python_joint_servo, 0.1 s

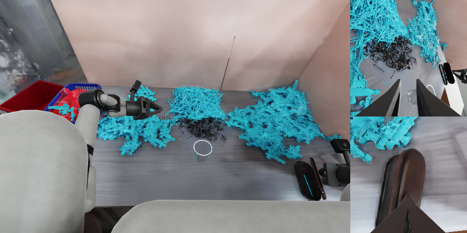R joints 36 25 46 -136 -5 69 -50, 346 -453 72, 52 -4 -85, -8 -100 0, 0. L joints -7 21 6 -99 37 71 -47, 562 126 164, 34 -86 -39, -38 -50 78, 18. Torso joints 599. Base. Camera 64 59 642, 69 0 -72, 1 -100 0
right.servo_j([0.625, 0.428, 0.796, -2.377, -0.085, 1.202, -0.879])
right.gripper.move(0.000)
left.servo_j([-0.131, 0.370, 0.110, -1.728, 0.646, 1.245, -0.826])
left.gripper.move(0.018)
torso.move(0.599)
base.move(0.000, 0.000, 0.000)

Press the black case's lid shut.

right.servo_j([0.630, 0.399, 0.754, -2.375, -0.095, 1.183, -0.843])
left.gripper.move(0.020)
